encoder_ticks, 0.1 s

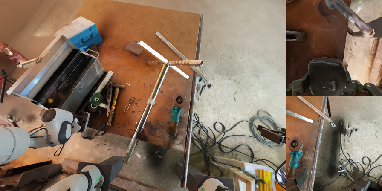R joints -6 -65 -8 -162 0 125 -9, 348 -445 413, 50 2 -87, -4 -100 -4, 88. L joints 38 9 -14 -164 11 172 104, 335 502 24, 1 -2 -100, -100 2 -1, 67. Camera 266 43 934, 33 5 -94, 9 -100 -3
1975,1308,1963,207,2046,3474,1949,88,2476,2146,1884,187,2172,4005,3232,67

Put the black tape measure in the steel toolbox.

1975,1308,1963,207,2046,3474,1949,88,2497,1948,1807,162,1963,3844,3389,27
